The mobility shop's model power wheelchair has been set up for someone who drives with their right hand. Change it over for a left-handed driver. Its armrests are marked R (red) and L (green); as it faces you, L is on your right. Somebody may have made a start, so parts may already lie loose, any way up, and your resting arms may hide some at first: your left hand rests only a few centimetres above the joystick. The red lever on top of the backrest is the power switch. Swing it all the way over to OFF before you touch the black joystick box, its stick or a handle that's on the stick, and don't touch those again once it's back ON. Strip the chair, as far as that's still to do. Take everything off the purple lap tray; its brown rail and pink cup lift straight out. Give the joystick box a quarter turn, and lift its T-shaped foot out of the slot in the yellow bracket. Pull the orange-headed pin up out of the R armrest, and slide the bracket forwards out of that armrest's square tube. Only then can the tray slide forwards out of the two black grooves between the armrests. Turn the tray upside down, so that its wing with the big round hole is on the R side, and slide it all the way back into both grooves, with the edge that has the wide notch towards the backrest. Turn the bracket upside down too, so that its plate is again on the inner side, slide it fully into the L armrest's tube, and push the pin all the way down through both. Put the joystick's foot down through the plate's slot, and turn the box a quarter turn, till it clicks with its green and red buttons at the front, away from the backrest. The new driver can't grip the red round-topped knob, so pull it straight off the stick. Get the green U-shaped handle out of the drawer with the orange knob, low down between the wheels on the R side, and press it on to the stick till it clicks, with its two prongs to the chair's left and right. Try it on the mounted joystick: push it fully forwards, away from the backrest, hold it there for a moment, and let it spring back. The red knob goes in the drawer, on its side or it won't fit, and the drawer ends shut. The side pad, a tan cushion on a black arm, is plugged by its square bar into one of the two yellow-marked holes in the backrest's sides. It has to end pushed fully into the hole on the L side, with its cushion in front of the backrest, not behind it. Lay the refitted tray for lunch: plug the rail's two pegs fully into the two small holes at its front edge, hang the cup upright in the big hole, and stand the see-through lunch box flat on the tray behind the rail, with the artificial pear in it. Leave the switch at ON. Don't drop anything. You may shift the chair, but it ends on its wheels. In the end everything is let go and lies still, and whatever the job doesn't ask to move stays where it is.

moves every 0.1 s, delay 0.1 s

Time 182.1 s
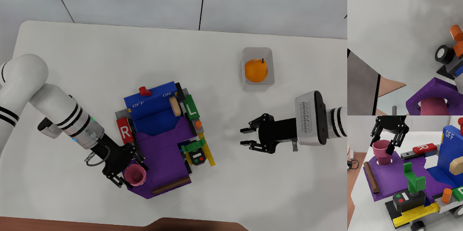C573 R539692296429571503504500600025e604630242 L479692273554572456564499577048e419628260

L500503500
L500505500
L500507500
L500505500
L500504500
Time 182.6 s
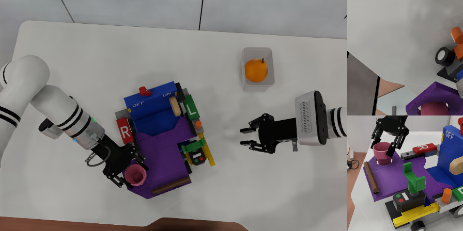C573 R539692296429571503504500600025e604630242 L479693273555571456564499577048e420628260

L500505500
L500507499
L501505499
L500505500
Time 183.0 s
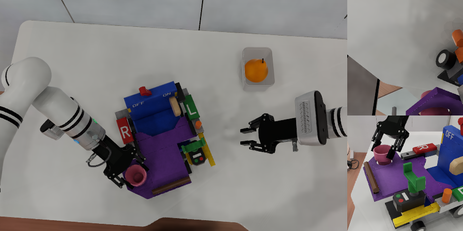C573 R539692296429571503504500600025e604630242 L479695273554572456564499577048e421629260

L500506500
L500506500
L500504500
L500502500
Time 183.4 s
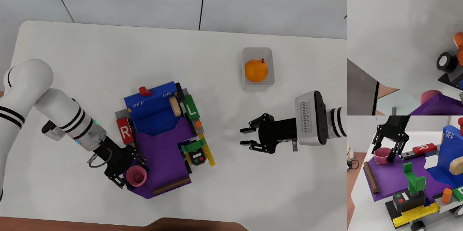C573 R539692296429571503504500600025e604630242 L479697273555571456564499577048e421629260

hold
hold
hold
R503501505505497498491 L500500499500500501514
R506503510510494496491 L500500500500500501513
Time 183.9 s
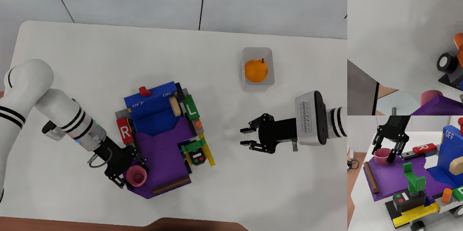C573 R540692297429571503503499600023e604630242 L479697273554572456564499577048e422629260

R514506522521486490494 L500500500500500500511
R520508531530480485500
R523509537533476481500 L496496502
R525511538532474479500 L493492505
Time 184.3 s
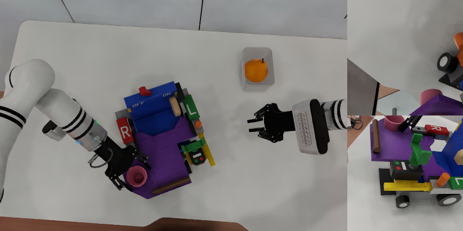C573 R545694304438578511482472594017e604628243 L479697273554572456564499577060e422629260

R525510539530472477500 L486481511502501499500
R525509538528472475500 L480472514503502498500
R524508539526471474500 L482461505518508491500
R524509539524470472500 L487453494531515483500
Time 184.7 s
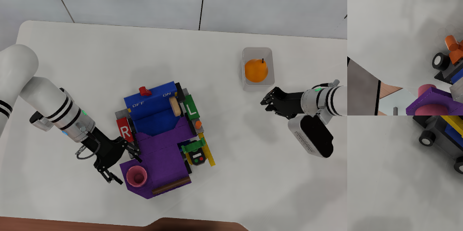C573 R558700321463588528428453552017e603625247 L474688277555572459567492574060e418625259

R523508538520471472500 L485452485539520482500
R520508535516472472500 L486454484541519485500
R513505526511481480500 L489457483539518488500
R506502517507488488500 L489459484538517491500
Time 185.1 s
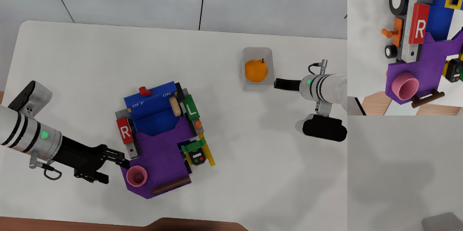C573 R568704335486590541402481507017e600623253 L470668272566573482574441533060e399626242

R502501508503494494500 L492471489528512495500
R499501502 L494483492517507498500
R498501500 L498492496508503499500
L499498499
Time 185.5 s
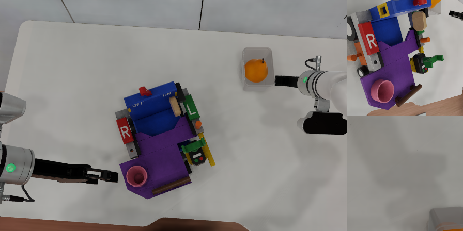C573 R570704338490589544401489498017e598622254 L467657268571571497571429498060e392625229

hold
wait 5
R499504502
R499509503
R495517508500501500500
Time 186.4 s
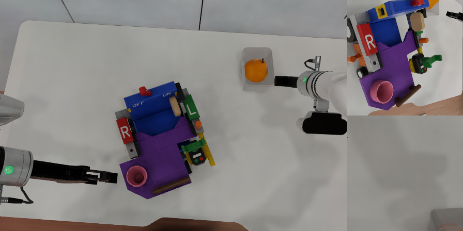C573 R570706339490589544401489499017e597623255 L467657268571571497571429497060e392625229

R493524511
R490525512
R491524512
R491518510
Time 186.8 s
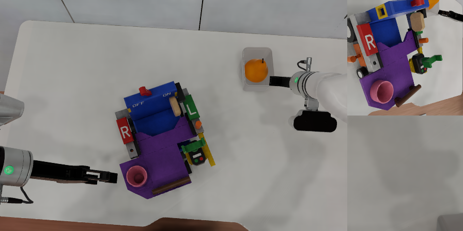C573 R569715343491589544400490500016e589627258 L467657268571571497571429497060e392625229

R491514505
R493505504
R495501502
R498499501500500501494
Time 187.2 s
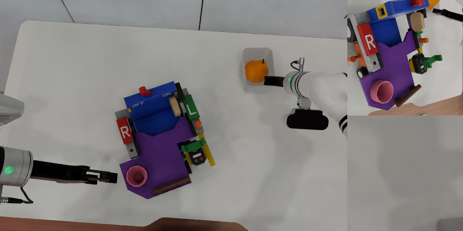C573 R568720345491590543401490500016e582628260 L467657268571571497571429497060e392625229

R499499501500500500494
R499499501500500500491
R499499500500500500493
R499499500500500500495
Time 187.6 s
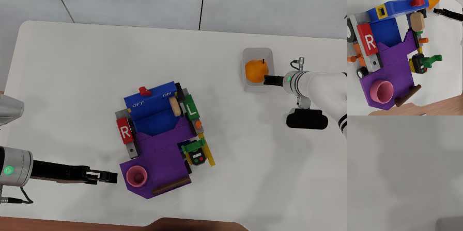C573 R567720345490589544401489500005e582628261 L467657268571571497571429497060e392625229

hold
hold
hold
R500499500500500500504
hold
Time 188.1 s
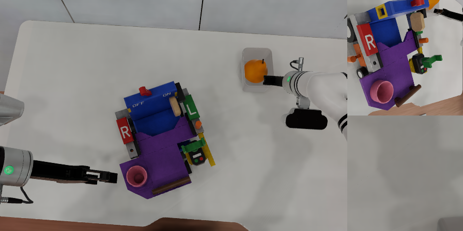C573 R567720345490590544401489500002e582628260 L467657268571571497571429497060e392625229

hold
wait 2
R500496500500500500490
R500492499
R501484498
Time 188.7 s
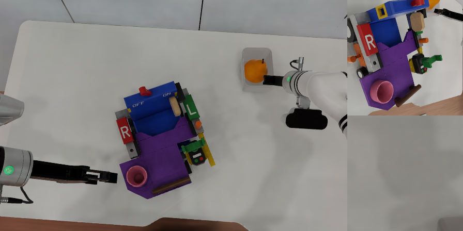C573 R567719345490590543401489500002e583627260 L467657268571571497571429497060e392625229

R502478497
R504482498
R505488499
R503495499
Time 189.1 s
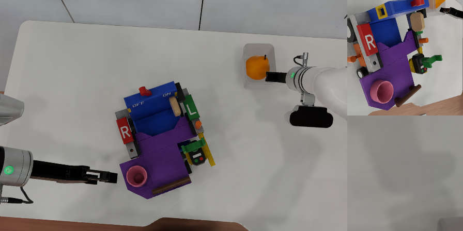C573 R567712344490590543401489500002e588625259 L467657268571571497571429497060e392625229

R501498500
hold
hold
hold
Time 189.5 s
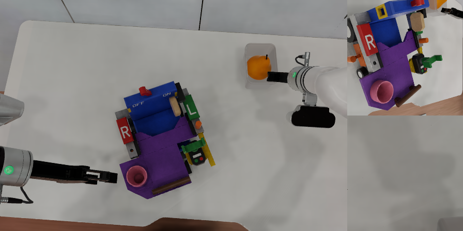C573 R567711344490590543401489500002e590624259 L467657268571571497571429497060e392625229

R497494498
R494487495500499500498
R490473490501497500498
R488463484
R487457482500497499498
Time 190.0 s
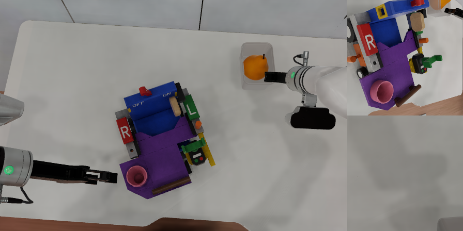C573 R562703340489589543401488498002e594622258 L467657268571571497571429497060e392625229

R488455482500496499498
R484454483500496500498
R481455482500496499498
R476459480500496499498
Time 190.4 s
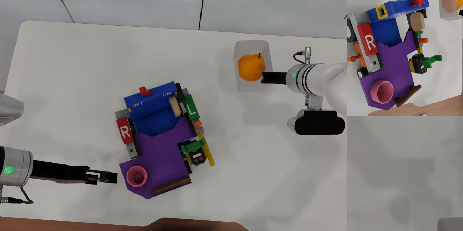C573 R555685332487590542401489493002e599614257 L467657268571571497571429497060e392625229

R472461478501494500498e498487505
R468466476501493500498e495490507
R466472475500493500498
R461477474500491500498
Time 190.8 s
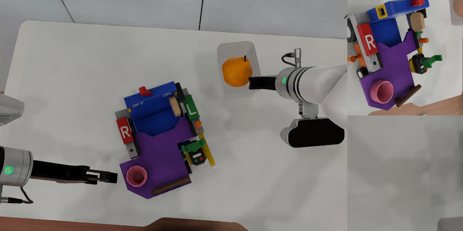C573 R543670322484590541402489485002e598608260 L467657268571571497571429497060e392625229

R459480473500491500498
R455486472500490500498
R453490472501489500498
R453492471501489500498
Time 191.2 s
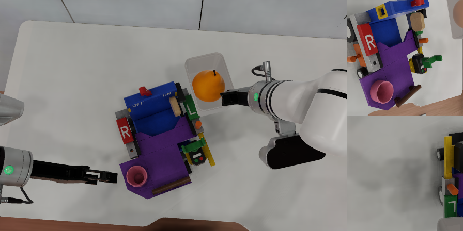C573 R526663311479590539404489473002e591604265 L467657268571571497571429497060e392625229

R453493471500489500498
R454494471500490501498
R454496470501490501498e465504509
R467507471501493500498e471511506
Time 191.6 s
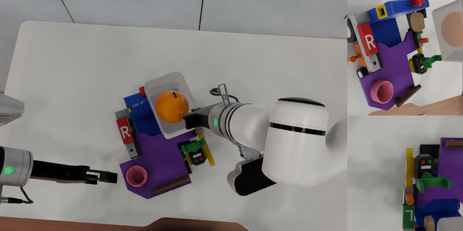C573 R507661300473589536409489460002e580603270 L467657268571571497571429497060e392625229

R478516470500496500498
R493523475500500500498
R499524481500502501498
R505527483500503500498
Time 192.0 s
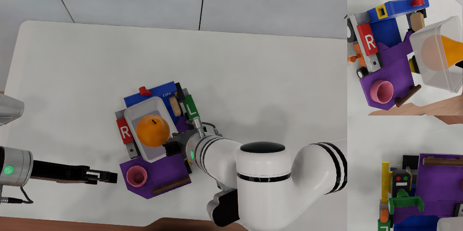C573 R500668290472589536410489458002e572609271 L467657268571571497571429497060e392625229

R505526483500503500498
R505526483500503500498
R505525484500504500498
R503525489
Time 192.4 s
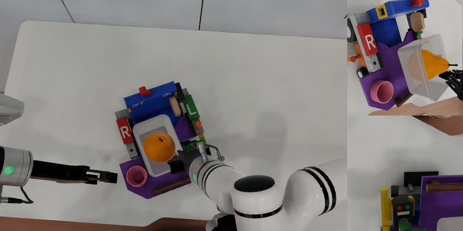C573 R503679283474589538408489463002e572617269 L467657268571571497571429497060e392625229

R500524495
R498514498
R498504499e501508496
R498500500
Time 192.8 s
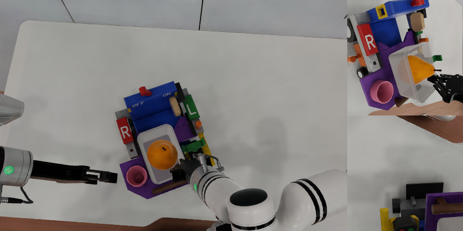C573 R504686281475589538407489464002e573622266 L467657268571571497571429497060e392625229

hold
hold
hold
R499502501501501500498
R499504502
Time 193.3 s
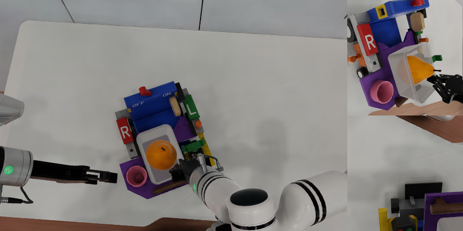C573 R503686281475589538407489464002e573623266 L467657268571571497571429497060e392625229

R500505500502500500498
R499505500
R499506498
R499505499
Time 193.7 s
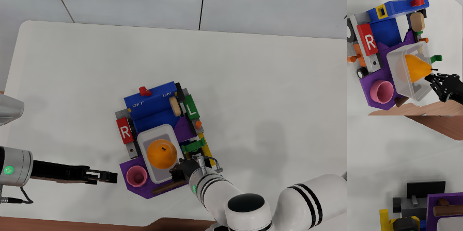C573 R503688281475588540407490464002e572625265 L467657268571571497571429497060e392625229

R499505499
R498505500
R499505499
R499503499
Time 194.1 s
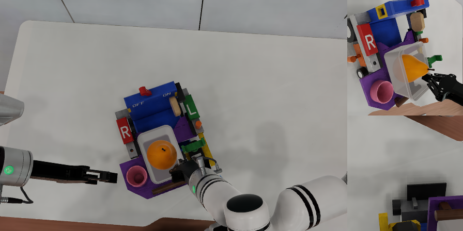C573 R503690281475588541407490464002e573626265 L467657268571571497571429497060e392625229

R500500500
hold
hold
hold
